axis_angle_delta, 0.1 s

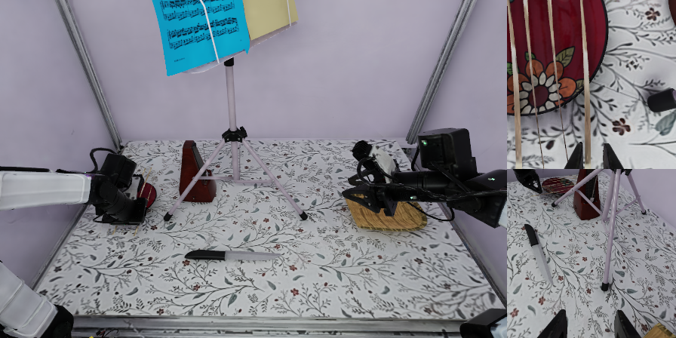R 268 -190 231, 48 73 -49, 86 -49 12, 36. L 331 348 49, 41 0 -91, 0 -100 0, 16. Camera -177 8 663, 76 2 -65, 2 -100 -2

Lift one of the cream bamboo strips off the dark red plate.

right gripper: 3.6
left position: 0.1 0.3 -1.4; rotation: -0.47 -0.57 0.67 0.6; gripper: 1.6
